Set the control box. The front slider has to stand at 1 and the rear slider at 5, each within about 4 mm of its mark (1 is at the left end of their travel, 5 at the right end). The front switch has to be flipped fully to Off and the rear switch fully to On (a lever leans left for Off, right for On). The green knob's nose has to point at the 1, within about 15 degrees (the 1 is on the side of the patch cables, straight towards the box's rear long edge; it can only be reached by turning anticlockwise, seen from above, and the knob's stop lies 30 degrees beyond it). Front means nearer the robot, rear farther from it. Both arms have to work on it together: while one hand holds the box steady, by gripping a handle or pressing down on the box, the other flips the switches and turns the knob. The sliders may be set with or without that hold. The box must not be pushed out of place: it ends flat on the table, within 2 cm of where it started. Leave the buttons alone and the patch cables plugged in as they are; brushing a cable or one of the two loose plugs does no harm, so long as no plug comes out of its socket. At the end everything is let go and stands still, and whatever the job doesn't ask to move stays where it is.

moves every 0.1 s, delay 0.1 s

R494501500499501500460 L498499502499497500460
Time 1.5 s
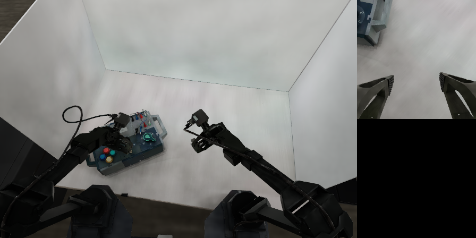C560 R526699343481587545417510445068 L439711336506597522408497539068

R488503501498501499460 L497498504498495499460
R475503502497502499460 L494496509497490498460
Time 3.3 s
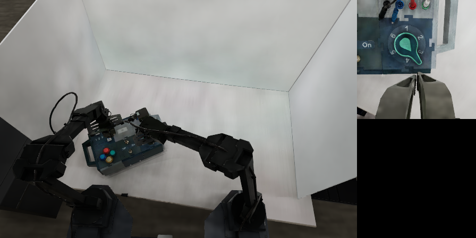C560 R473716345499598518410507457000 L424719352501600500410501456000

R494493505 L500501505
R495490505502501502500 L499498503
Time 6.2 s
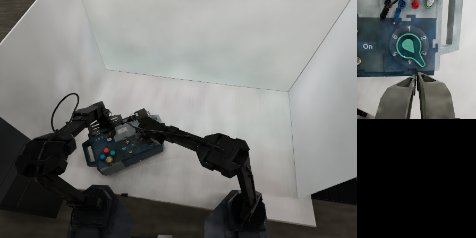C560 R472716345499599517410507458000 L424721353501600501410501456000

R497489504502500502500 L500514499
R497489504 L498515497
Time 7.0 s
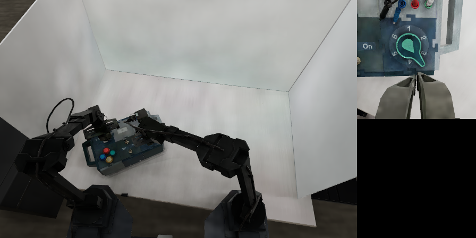C560 R473716345500599517410507458000 L415725349501600500410500457000

R497489505502501503500 L474498486
R496489504502500503500 L481498490
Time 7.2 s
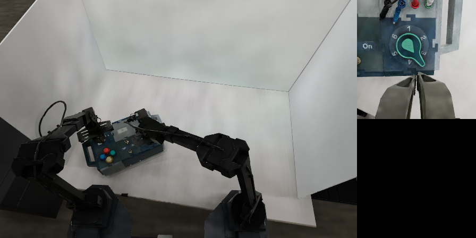C560 R473716345499599517410507458000 L409725347501600500410500456000

R496489505502500502500 L490498494
R497489504502500502500 L493497497
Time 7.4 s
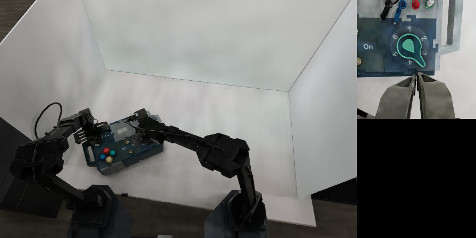C560 R472716345499598517410507458000 L409725346501600500410501457000

R497489504502501502500 L496491503
R497489504502501502500 L498485509501500500500
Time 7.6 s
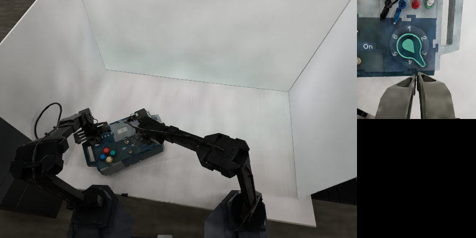C560 R472716345499599517410507458000 L409725346501600500410501457000

R497489504502500502500 L487481515
R497489504502500502500 L478480518501499500500
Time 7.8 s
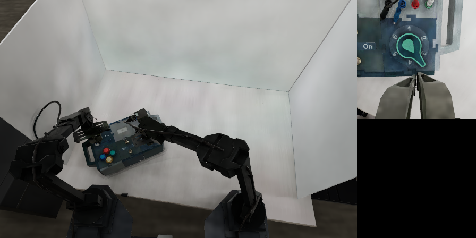C560 R472716345499599517410507458000 L407723348501600500410501457000

R497489504502500502500 L472487520
R497489504502501502500 L472496520
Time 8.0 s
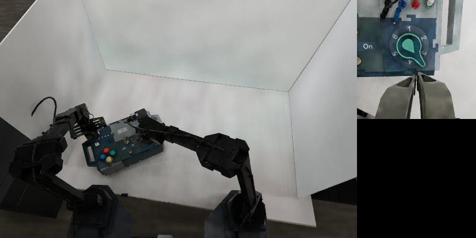C560 R472716345499599517410507458000 L403720351501600500410501456000

R497489504502501502500 L479504519
R497489504502500502500 L486510516
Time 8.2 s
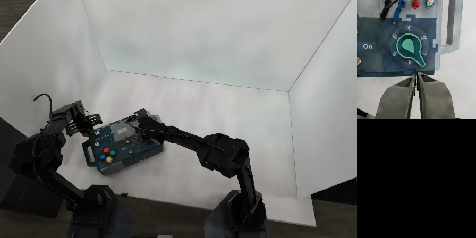C560 R472716345499599517410507458000 L399721354501600500411501455000

R497489505502500502500 L496512509
R497489504502500502500 L502512505501502500500
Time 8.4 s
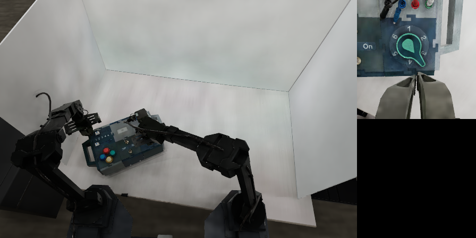C560 R472716345499599517410507458000 L397723356501600499411501455000

R497489504502501502500 L509506507
R497489504502501502500 L516502510
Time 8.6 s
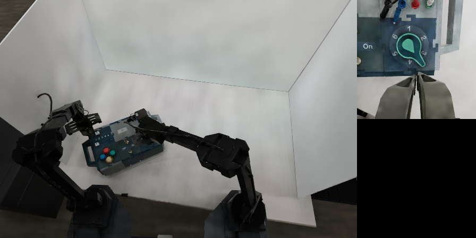C560 R472716345499599517410507458000 L397725357501600500410501456000

R497489505502500503500 L529499515
R496489505502500503500 L537498521502501501500
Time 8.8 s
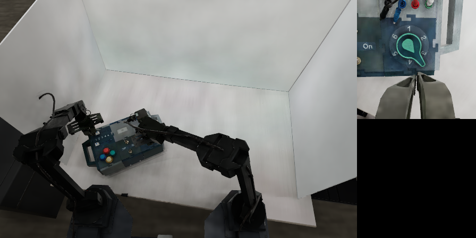C560 R472716345499599517410507458000 L401725358501600499410501455000

R497489505502500502500 L535498519
R498489504 L528498515
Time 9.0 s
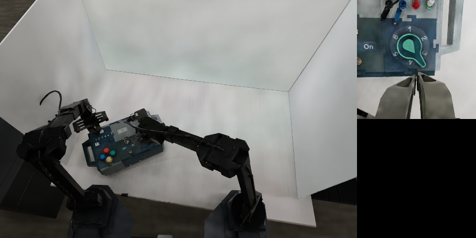C560 R472716345499599517410506458000 L407725361500600500410500456000

R498489504502500502500 L516498509
R498489505502501502500 L508498506
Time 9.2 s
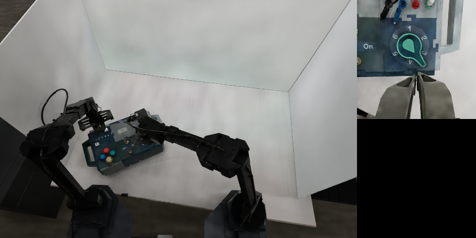C560 R472716345499599517410507458000 L410725362500600500410500456000

R497489505503501502500 L500493500502501497500
R497489505503500502500 L495490493503500495500
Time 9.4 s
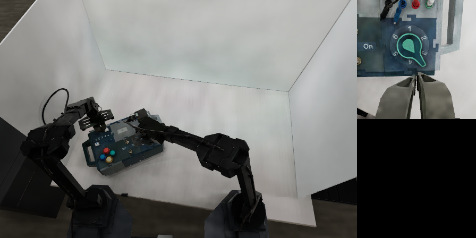C560 R472716345499599517410507458000 L410725362501600500410501456000

R497489504502500502500 L486491486505500491500
R497489504 L479492480506499489500
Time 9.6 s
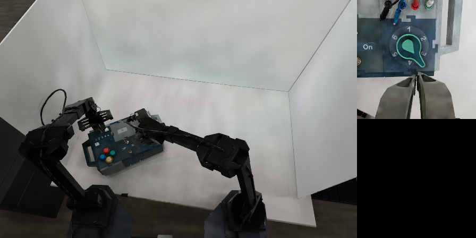C560 R472716345499598518410507458000 L408724360506600502410506457000

R497489503 L480498484506498491500
R497489503502501502500 L488504491505498494500
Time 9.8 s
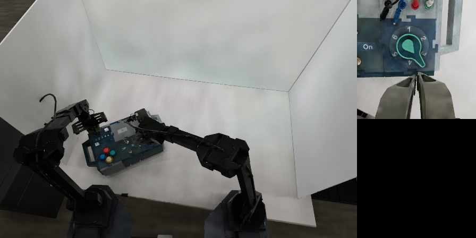C560 R472716345499598517410507458000 L403724357512599505411513456000

R497489504502501502500 L497506497504500497500
R497489504502500502500 L501507500
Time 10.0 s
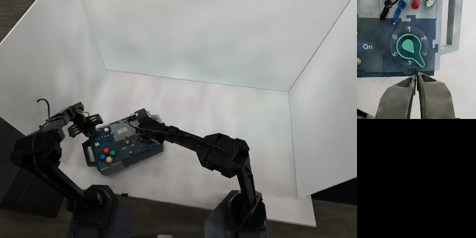C560 R472716345499598517410507458000 L402726356514599507411516457000

R497489504502500502500 L501507499
R497489504502500502500 L501507499
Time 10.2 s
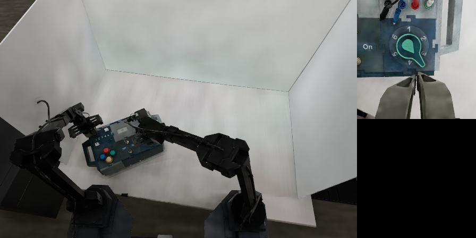C560 R472716345499598517410507458000 L402727357514599508411516457000

R497489504502500502500 L501506498
R497489504502501502500 L501506498
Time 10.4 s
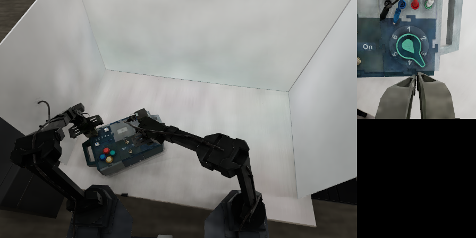C560 R472716345499598517410507458000 L402727357514599508411516457000

R497490503502501502500 L501506498
R497489503502500502500 L501506498
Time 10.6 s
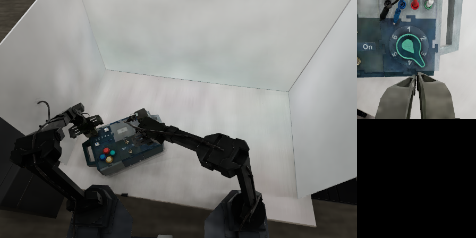C560 R473716345500598518410507458000 L402727357514599509411517457000

R497490503 L501506498
R497490503 L501506497
R497490503 L501506498
R497490503 L501506498
R497490503 L501506497
R497490503 L501506497
R497489503502500503500 L501506497
R498490503 L501506497
R497490503 L501506497
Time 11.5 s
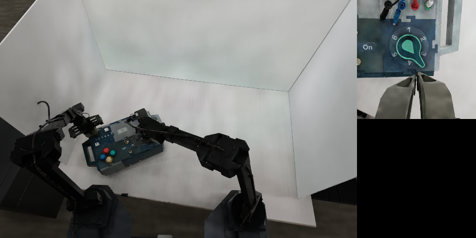C560 R472716345499598518410507458000 L402727357514599509411517457000

R498490503 L501506497
R498490502 L501506497
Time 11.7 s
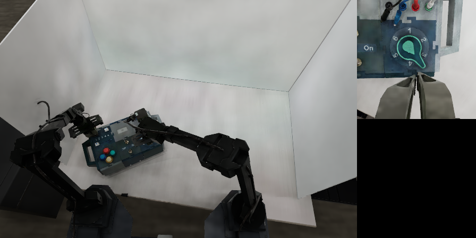C560 R472716345499598518410507458000 L402727357514599509411517457000

R499489502 L501505498
R498490502 L501506497
R499490502 L501506497
R498490502 L501506497
R499490502 L501506497
R499490502 L501506497
R498490502 L501505497
R499490502 L501506497
R499490502 L501505498
R498490502 L502506497
R499490502 L501506497
R498490502 L501506497
R487493499502500499500 L501506497
R475497495503501496500 L501505498
R463500491504500493500 L501506497
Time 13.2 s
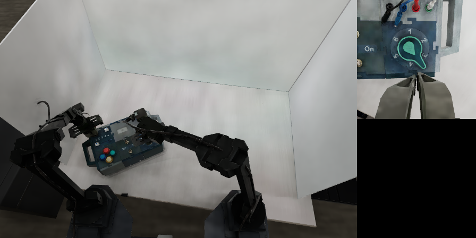C560 R469717345501598519409509459000 L402727357514599509411517457000

R459502488505500493500 L501506497
R461500490506500493500 L501506497
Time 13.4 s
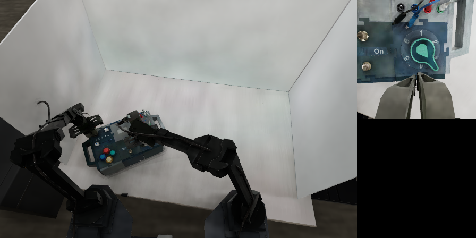C560 R462719342507598520410515458000 L402727357514599509411517457000

R466503492506501495500 L501506497
R469507493505501495500 L501505498
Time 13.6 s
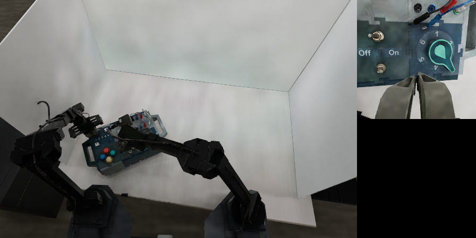C560 R457721340511597523411520459000 L402727357514599509411517457000

R479508496503501498500 L501506497
R487507499 L501506497
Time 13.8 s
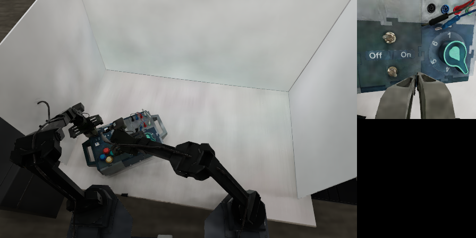C560 R453724338515596524412524459000 L402727357514599509411517457000

R488499499 L501506497
R483494498502501502500 L501506497
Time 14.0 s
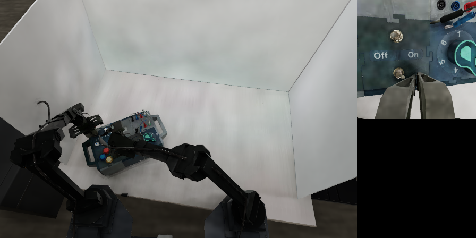C560 R452726338515596524412524459000 L402727357514599509411517457000

R482491496502501502500 L501506497
R480491493 L501506497
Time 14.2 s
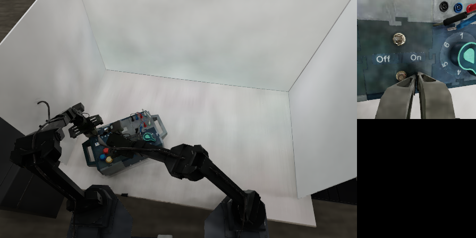C560 R450726338516596524412524460000 L402727357514599509411517457000

R485491493 L501506497
R489490495501500503500 L501506497
